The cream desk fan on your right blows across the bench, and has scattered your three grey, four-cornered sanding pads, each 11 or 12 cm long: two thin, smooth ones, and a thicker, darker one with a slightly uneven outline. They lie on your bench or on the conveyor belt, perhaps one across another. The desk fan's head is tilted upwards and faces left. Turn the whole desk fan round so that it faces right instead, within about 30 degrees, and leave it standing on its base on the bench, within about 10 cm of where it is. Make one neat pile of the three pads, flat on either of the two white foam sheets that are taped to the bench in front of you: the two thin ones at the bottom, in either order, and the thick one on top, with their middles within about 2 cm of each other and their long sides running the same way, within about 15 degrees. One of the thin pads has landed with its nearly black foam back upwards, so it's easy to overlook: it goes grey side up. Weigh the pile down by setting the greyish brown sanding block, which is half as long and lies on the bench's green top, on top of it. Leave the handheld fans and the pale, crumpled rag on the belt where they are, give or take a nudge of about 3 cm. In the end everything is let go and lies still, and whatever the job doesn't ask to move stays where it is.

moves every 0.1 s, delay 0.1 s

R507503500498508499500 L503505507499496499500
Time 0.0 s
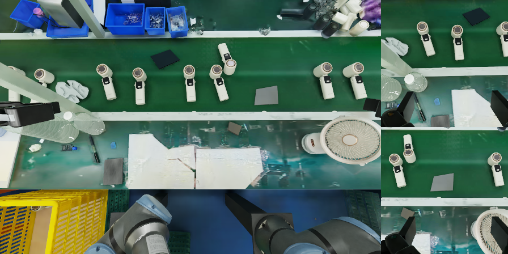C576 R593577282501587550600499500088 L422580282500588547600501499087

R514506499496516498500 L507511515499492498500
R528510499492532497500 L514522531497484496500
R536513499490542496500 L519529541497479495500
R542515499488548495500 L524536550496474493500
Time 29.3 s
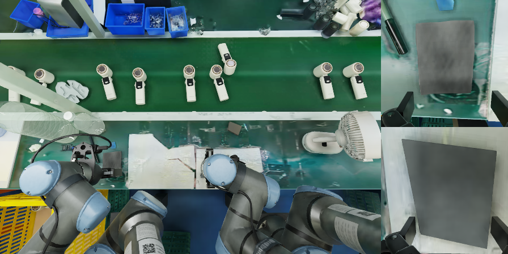C576 R516684250500600500500500400088 L415674246500600500600500506088

hold
R500491500 L498505504
R500483500 L496511508
R511466507501502501500 L495516510500499500500
R523456513500505501500 L496516510
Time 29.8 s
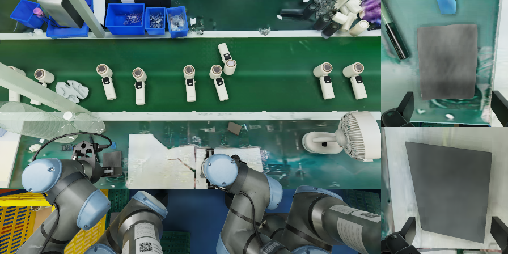C576 R517679251500600500500500400088 L414677248500600500600500507088

R542462525500508501500 L498517507
R553478531500510500500 L499518504
R562493535500512500500 L500516501
R562495535500512500500 L500513500
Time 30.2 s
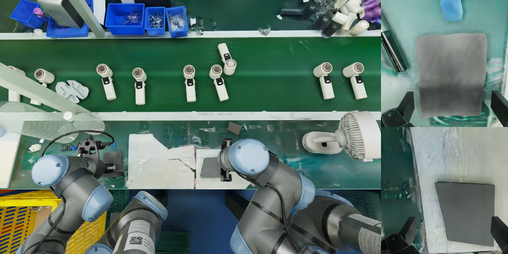C576 R535669261500600500488500401088 L413684250500600500600500507088

R562497535500512500500 L500509500
R562497535500512500500 L500506500
R562498535500512499500 L500503500
R562497535500512500500
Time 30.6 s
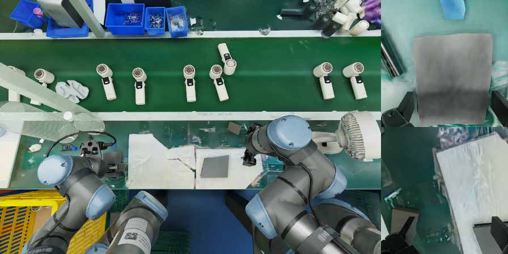C576 R555668272500600500475500403088 L413686250500600500600500507088

R562497535500512500500
R563498535500512500500
R548498527500509500500
R534499519500506500500
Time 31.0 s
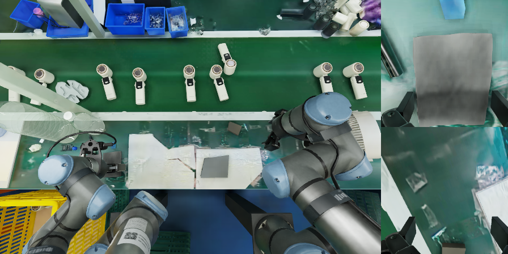C576 R580667286500600500459500409088 L413686250500600500600500507088

R514499509
R506500504
hold
hold
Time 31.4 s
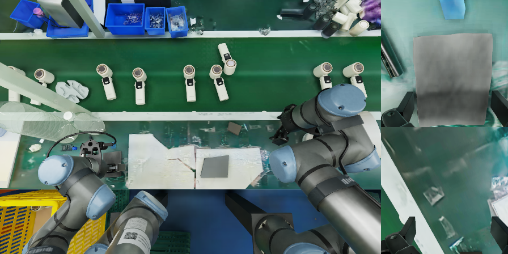C576 R583667288500600500457500410088 L413686250500600500600500507088

L500500501500499499460
L500500501500500499460
L500500501500500500460
L500499501500500500460
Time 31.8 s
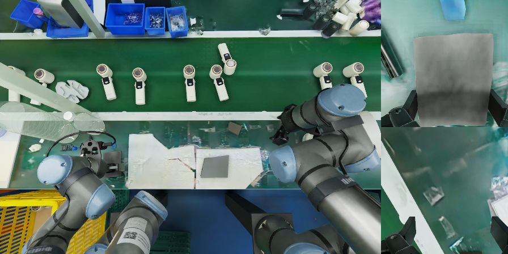C576 R583667288500600500457500410088 L413686250500600500600500507079

L500500500500500500460
L500500500500500500460
L499493500
L500486500
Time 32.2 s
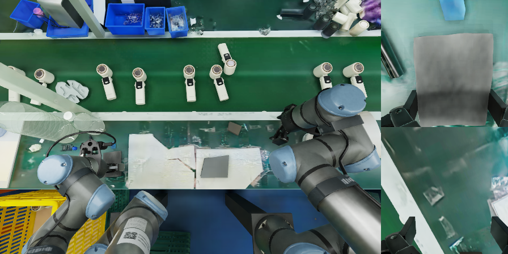C576 R583667288500600500457500410088 L413686250500600500600500507078

L506463501500502500490
L512447501500505500490
L534450502501516500490
L553469501501525500490
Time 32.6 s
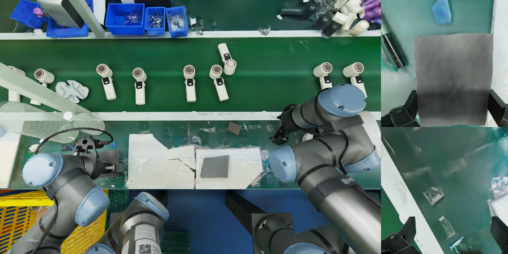C576 R583667288500600500457500410088 L418670250500600500600500501078

L569488502500531500490
L570494502500531500490
L570499502500532500490
L570499501500532500490
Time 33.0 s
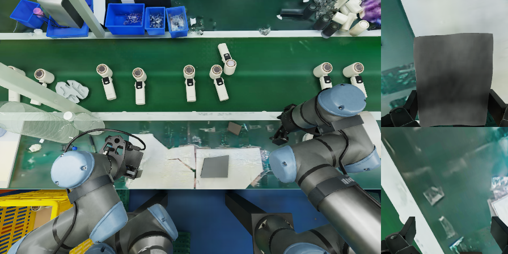C576 R583667288500600500457500410088 L441667250500600500594500466078

L570499502500532500490
L571499502500531500490
L570500502500531500490
L571500501500531500490
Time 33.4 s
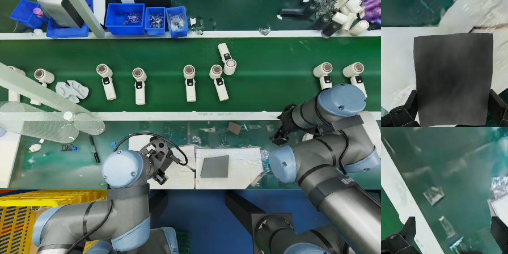C576 R583667288500600500457500410088 L470667251500600500569500428078

L570500501500532500490
L571500502500532500490
L570501502500532500490
L571501502500531500490
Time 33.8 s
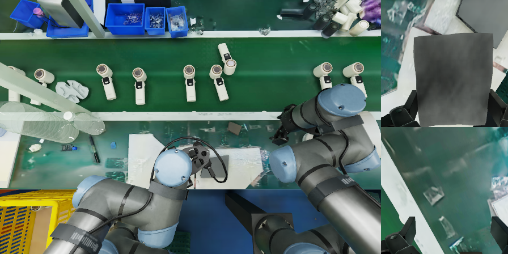C576 R583667288500600500457500410088 L492667252500600500540500408078

L569508501500531500490
L567515501500530500490
L541523500500519500490
L518525500500508500490
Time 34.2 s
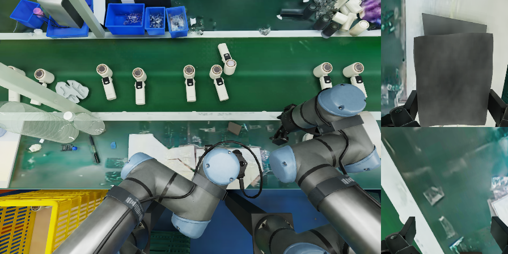C576 R583667288500600500457500410088 L519672252500600500499500400078

L500517500
L500508500
hold
hold
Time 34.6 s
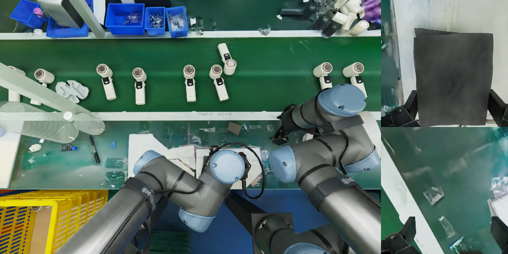C576 R583667288500600500457500410088 L519676252500600500499500400078

L500507500
L500514500
L500516500
L500513500
L500508500
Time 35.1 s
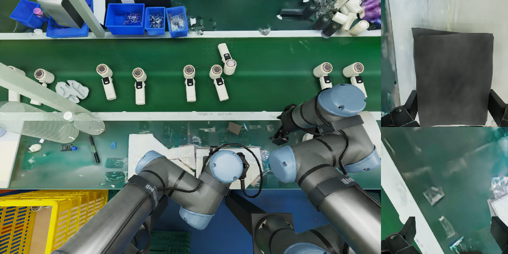C576 R583667288500600500457500410088 L519681252500600500499500400078

L499506499
L500503499500500500514
L500502500500500500510
L500500500500500500510
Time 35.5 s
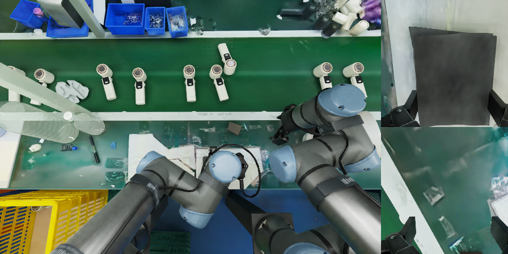C576 R583667288500600500457500410088 L519682252500600500499500400079

L500500500500500500508
hold
hold
L500491500
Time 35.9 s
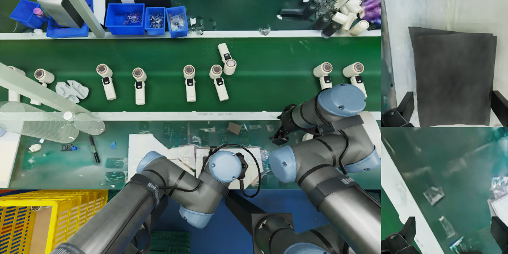C576 R583667288500600500457500410088 L519682252500600500499500400087

L500483500
L490464505
L479453509
L459455516
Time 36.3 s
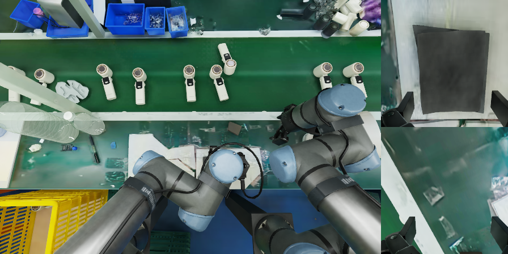C576 R583667288500600500457500410088 L515672253500600500499500400087

L447469519
R490501502500500500476 L437481522
R480501503500500500476 L437484523
R462503506500500500477 L437486523
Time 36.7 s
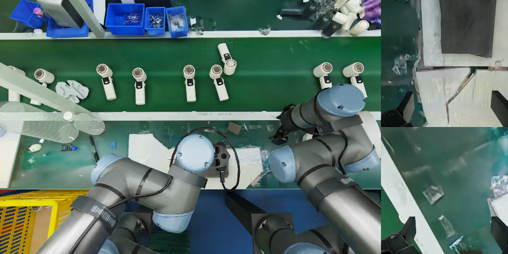C576 R580667288500600500457500410072 L495662261500600500499500400087

R453503507500500500492 L437486523
R446504508 L436487522
R446504507 L436487522
R446506507 L436487522
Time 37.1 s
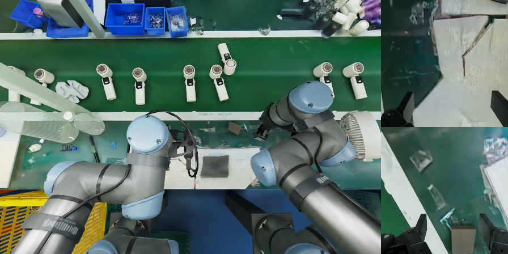C576 R565668291500600500457500410064 L474658268500600500499500400087

R446507508 L437486523
R462510506 L451489518
R477512504 L466492513
R493509501 L485496506
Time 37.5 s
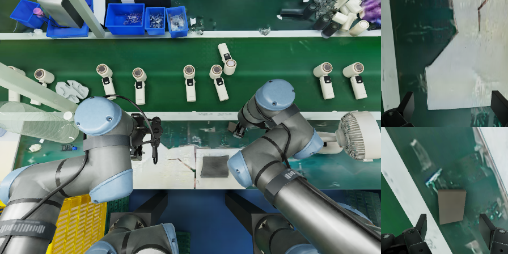C576 R547671293500600500457500410064 L453653276500600500499500400087

R497505500 L493498503
hold
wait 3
R502510499
R503520499500501500500
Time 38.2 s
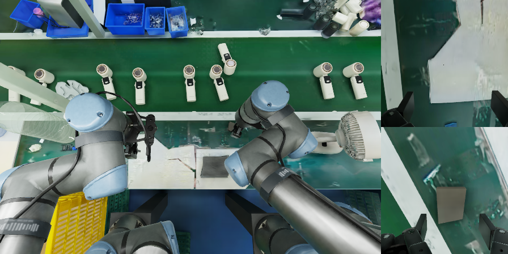C576 R546672293500600500457500410064 L451653277500600500499500400087

R504527499
R505527499499502500500
R504521499
R502514499
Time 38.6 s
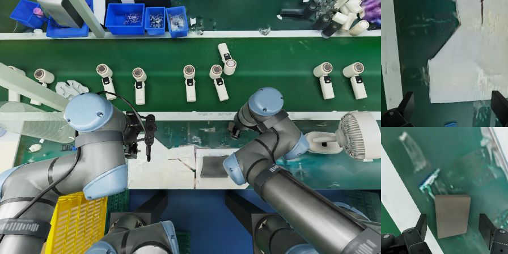C576 R548681293500600500456500410064 L451653277500600500499500400087

R500507500
R500505500
R500503500
hold
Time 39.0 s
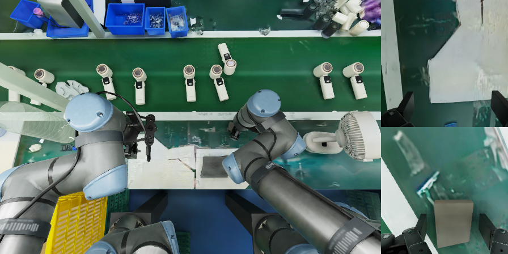C576 R548685293500600500455499410064 L451653277500600500499500400087

hold
hold
hold
R500500500500500500460
R500500500500500500460
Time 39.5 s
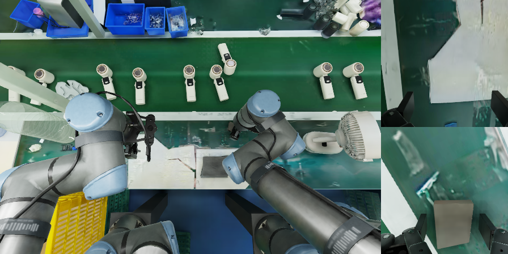C576 R548685293500600499455499410064 L451653277500600500499500400087

R500500500500500500460
R500500500500500500460
R500500500500500500460
R500500500500500500460
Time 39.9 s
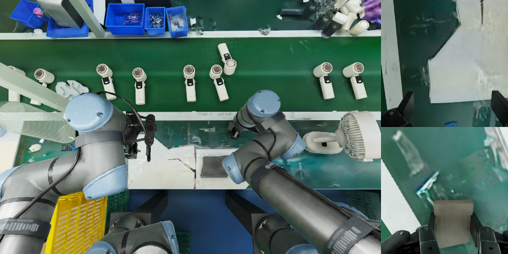C576 R548685293500600499455499410041 L451653277500600500499500400087

R500493500500500500460
R500486500
R499463499
R498446497501499500490
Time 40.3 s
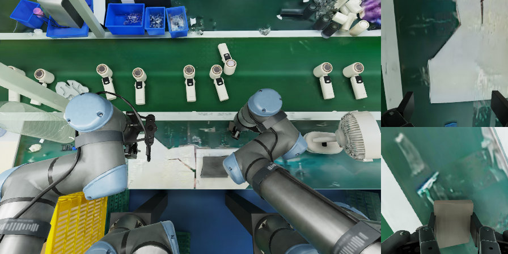C576 R548680292500600499455499411041 L451653277500600500499500400087

R487445480501493500490
R478458464501488500490
R470478449500484500490
R469488446500484500490
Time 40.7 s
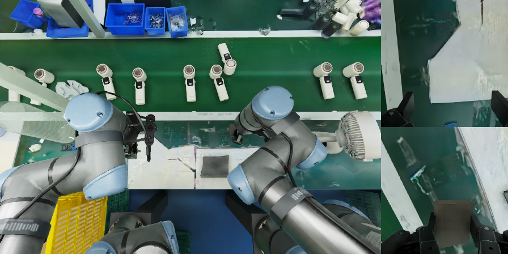C576 R542663282500600500466500406041 L451653277500600500499500400087

R468498443500483500490
R467499443500483500490
R468507444500483500490
R469514446500484500490
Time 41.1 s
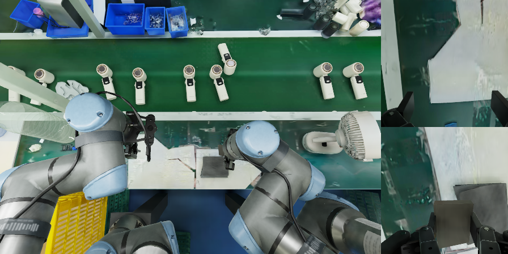C576 R530663261500600500487500401041 L451653277500600500499500400087

R481521466500490500490
R492524486500496500490
R500516500
R500507500
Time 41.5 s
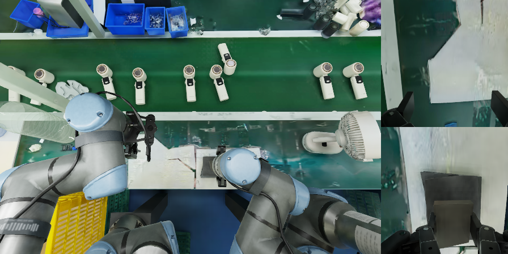C576 R525670252500600500496500400041 L451653277500600500499500400087

hold
hold
R500506500
R500513500
R500516500
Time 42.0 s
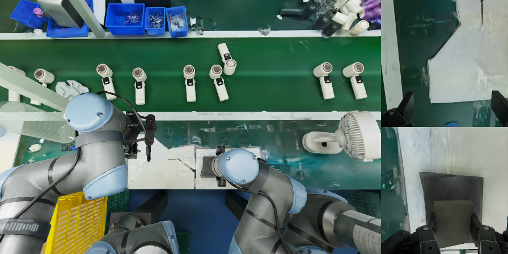C576 R525672252500600500496500400041 L451653277500600500499500400087

R500512500
R500508500
R501506500
R500503500500499500521
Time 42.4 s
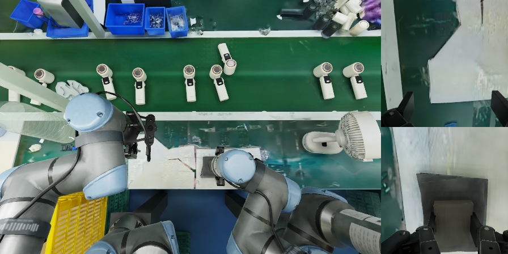C576 R525677252500600500496500400041 L451653277500600500499500400087

R501502500500499500521
R500501500500500500521
R500501500500500500516
hold
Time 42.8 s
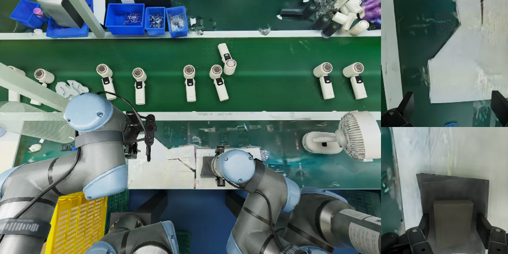C576 R525677252500600500497500400060 L451653277500600500499500400087

hold
hold
hold
R500491500500500500526
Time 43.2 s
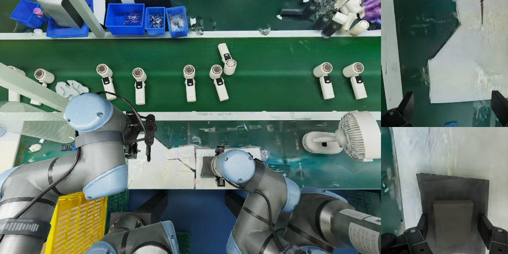C576 R525677252500600500497500400062 L451653277500600500499500400087

R500483500500500500526
R509463501500500500526
R519451503500500500514
R539452506
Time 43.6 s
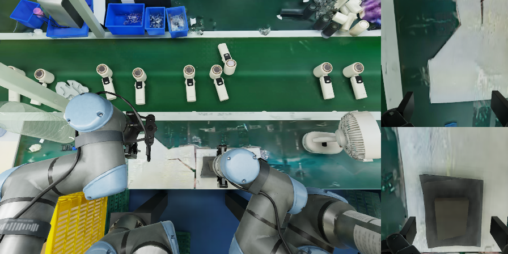C576 R528666252501600499497500400087 L451653277500600500499500400087

R552464508
R562475509
R563478510
R549484508
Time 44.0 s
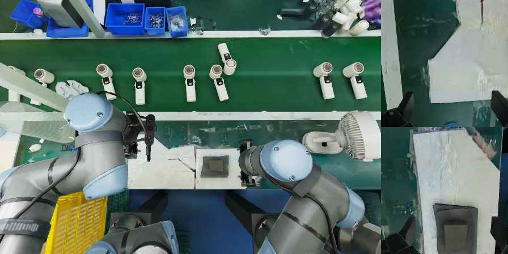C576 R546656255501600500497500400087 L451653277500600500499500400087

R535488505
R515495502
R507497501
hold
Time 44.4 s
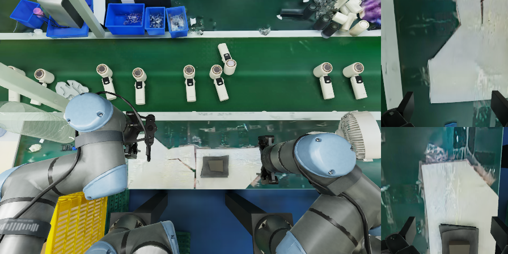C576 R558652257500600500497500400087 L451653277500600500499500400087

hold
hold
hold
hold
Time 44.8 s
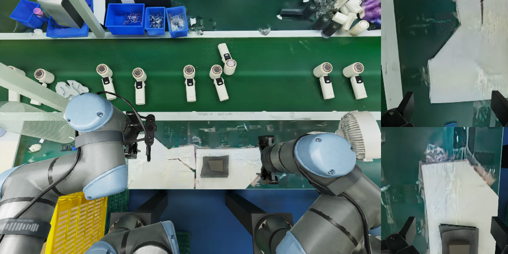C576 R558652257500600500497500400087 L451653277500600500499500400087

hold
hold
hold
hold
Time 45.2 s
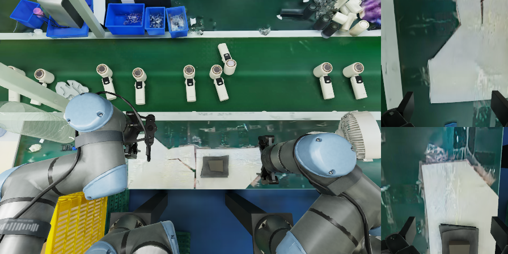C576 R558652257500600500497500400087 L451653277500600500499500400087

hold
hold
hold
hold
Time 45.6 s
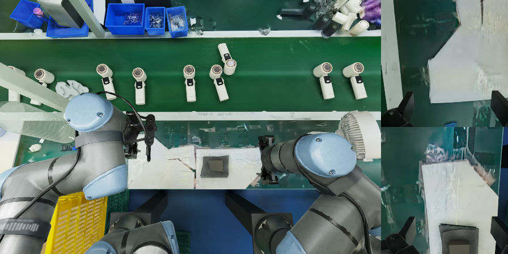C576 R558652257500600500497500400087 L451653277500600500499500400087

done
